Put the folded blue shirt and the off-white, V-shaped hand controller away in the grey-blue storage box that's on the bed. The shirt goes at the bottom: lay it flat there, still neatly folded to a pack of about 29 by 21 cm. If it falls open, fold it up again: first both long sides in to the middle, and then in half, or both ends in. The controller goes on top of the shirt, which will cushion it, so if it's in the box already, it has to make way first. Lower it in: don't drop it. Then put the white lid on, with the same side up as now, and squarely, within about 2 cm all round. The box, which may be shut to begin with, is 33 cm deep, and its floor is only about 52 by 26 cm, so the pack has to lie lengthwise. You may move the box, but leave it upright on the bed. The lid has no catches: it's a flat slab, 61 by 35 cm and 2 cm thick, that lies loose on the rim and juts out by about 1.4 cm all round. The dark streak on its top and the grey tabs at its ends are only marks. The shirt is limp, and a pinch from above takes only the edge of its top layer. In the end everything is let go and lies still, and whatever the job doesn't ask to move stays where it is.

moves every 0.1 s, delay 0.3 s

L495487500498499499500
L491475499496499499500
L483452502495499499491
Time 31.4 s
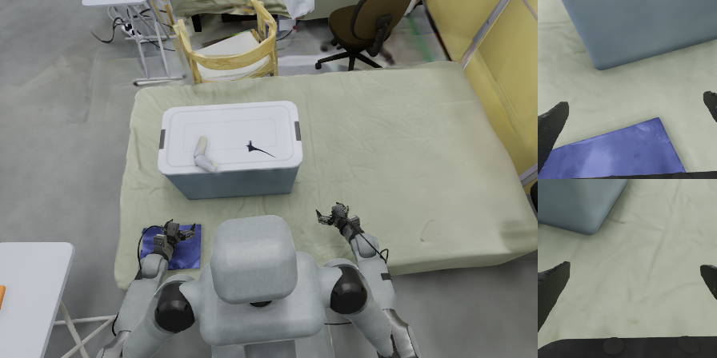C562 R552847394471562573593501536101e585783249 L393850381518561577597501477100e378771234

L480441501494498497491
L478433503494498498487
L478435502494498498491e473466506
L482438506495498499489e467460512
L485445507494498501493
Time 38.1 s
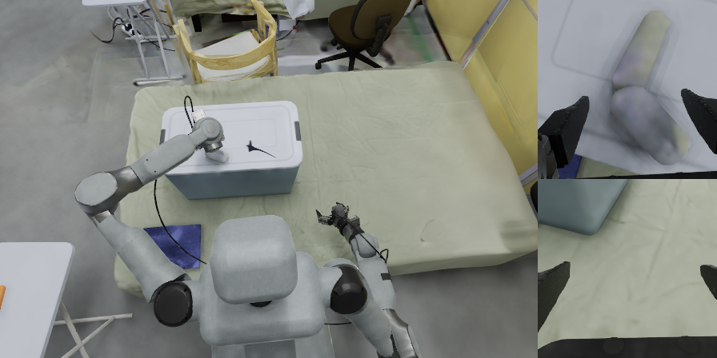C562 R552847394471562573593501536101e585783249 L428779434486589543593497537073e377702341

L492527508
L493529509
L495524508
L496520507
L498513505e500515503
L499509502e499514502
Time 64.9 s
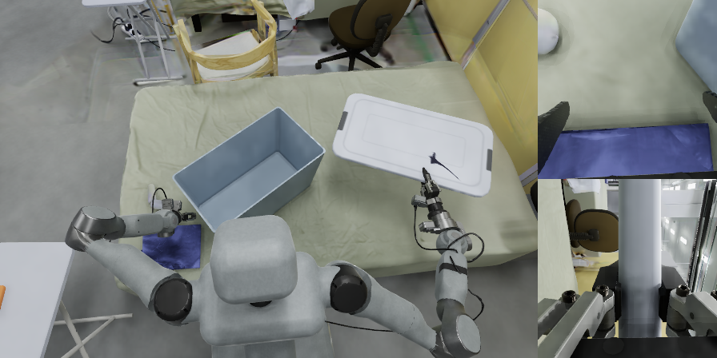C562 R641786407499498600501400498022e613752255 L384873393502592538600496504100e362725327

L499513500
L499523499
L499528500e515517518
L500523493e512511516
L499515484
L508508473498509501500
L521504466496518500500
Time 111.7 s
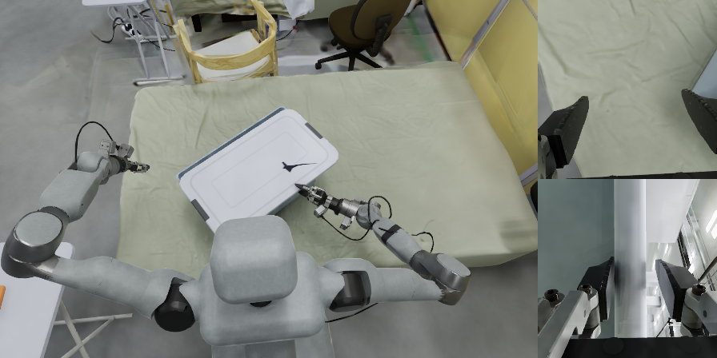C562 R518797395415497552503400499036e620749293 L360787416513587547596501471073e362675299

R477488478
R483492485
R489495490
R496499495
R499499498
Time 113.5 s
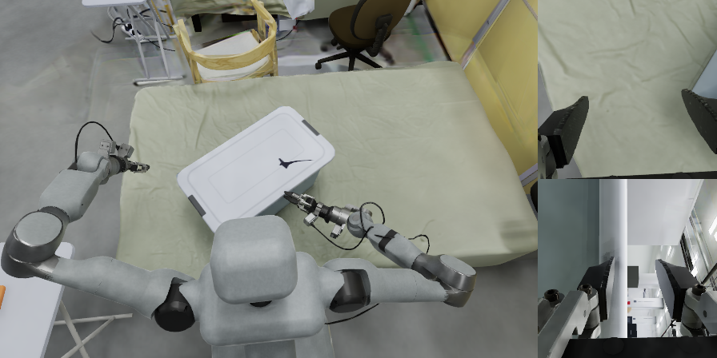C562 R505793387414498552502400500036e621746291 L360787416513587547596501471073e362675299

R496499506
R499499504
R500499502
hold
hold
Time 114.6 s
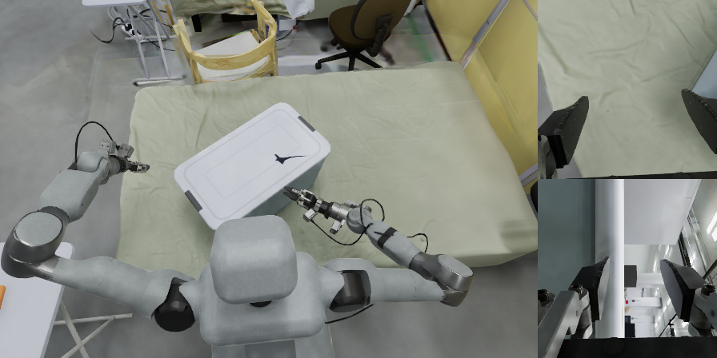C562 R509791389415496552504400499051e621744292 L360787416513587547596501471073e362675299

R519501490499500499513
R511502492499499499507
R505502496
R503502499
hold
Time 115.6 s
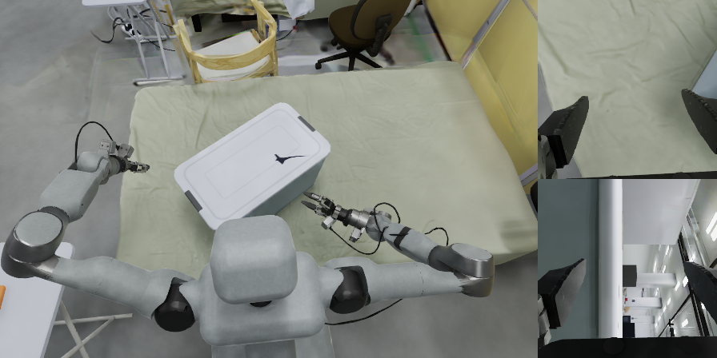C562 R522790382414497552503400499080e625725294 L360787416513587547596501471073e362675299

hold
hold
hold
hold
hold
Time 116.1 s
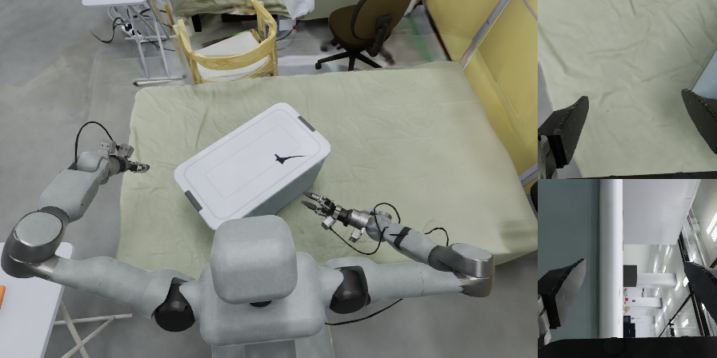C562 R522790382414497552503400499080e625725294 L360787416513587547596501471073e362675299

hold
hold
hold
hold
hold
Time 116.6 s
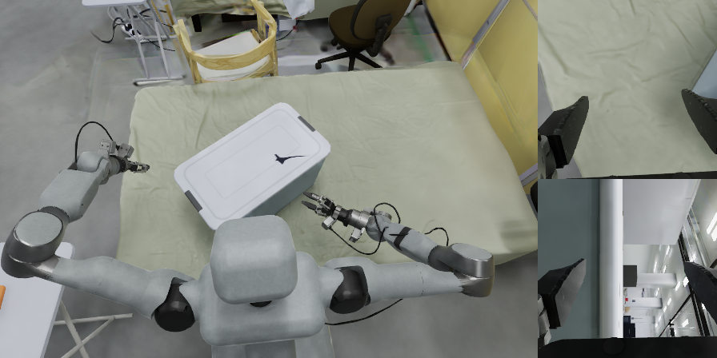C562 R522790382414497552503400499080e625725294 L360787416513587547596501471073e362675299

done
